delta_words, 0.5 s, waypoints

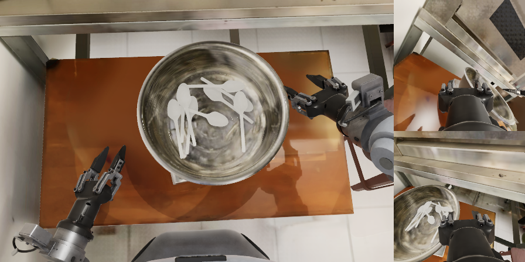R 214 829 340, -35 68 64, 89 3 45, 56. L -173 862 201, 32 22 92, 75 -66 -11, 57. Camera 1014, 0 96 27, 100 0 0

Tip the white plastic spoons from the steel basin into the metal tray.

R left 53 down 5 away 69 tipnear 14 ccw 15 tipright 4 L right 31 down 9 away 4 tipnear 6 cw 1 tipright 34 close 1
